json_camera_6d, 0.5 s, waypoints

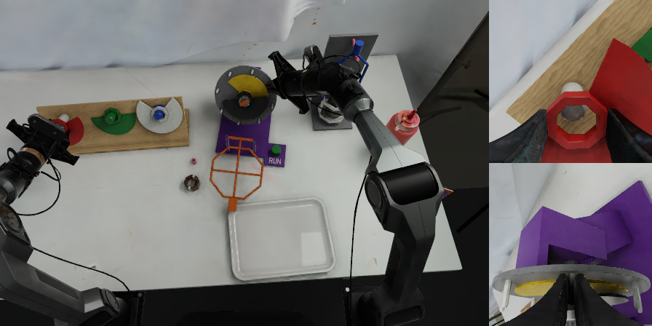R 72 -198 845, -52 -15 84, 52 73 45, 5. L -488 -88 861, -4 -56 82, 74 53 40, 42. Camera 871, -1 -42 -91
{"right": {"position": [0.072, -0.198, 0.845], "rotation": [0.680, -0.668, 0.303, 0.517, 0.730, 0.447], "gripper": 0.005}, "left": {"position": [-0.488, -0.088, 0.861], "rotation": [0.666, -0.631, -0.397, 0.745, 0.531, 0.404], "gripper": 0.042}}

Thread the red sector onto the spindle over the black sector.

{"right": {"position": [0.069, -0.198, 0.844], "rotation": [0.675, -0.668, 0.313, 0.518, 0.731, 0.444], "gripper": 0.000}, "left": {"position": [-0.438, -0.090, 0.822], "rotation": [0.762, -0.555, -0.334, 0.648, 0.651, 0.397], "gripper": 0.030}}
